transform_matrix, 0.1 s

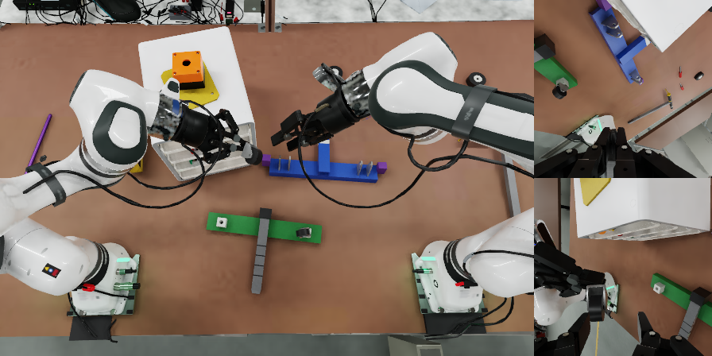R 234 -16 388, -14 75 -65, 14 -64 -76, 55. L 244 78 357, 1 -77 -64, 81 -37 45, 10. Camera -98 20 1039, 36 0 -93, -1 -100 -1
right matrix: 0.980 0.138 -0.144 0.234 0.199 -0.636 0.746 -0.016 0.011 -0.759 -0.651 0.388; gripper: 0.055
left matrix: 0.583 0.813 0.009 0.244 0.526 -0.369 -0.766 0.078 -0.619 0.451 -0.643 0.357; gripper: 0.010

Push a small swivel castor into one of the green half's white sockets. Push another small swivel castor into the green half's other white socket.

right matrix: 0.973 0.157 -0.168 0.232 0.229 -0.604 0.763 0.005 0.018 -0.781 -0.624 0.404
left matrix: 0.582 0.813 0.008 0.244 0.526 -0.369 -0.766 0.078 -0.619 0.450 -0.643 0.357; gripper: 0.000
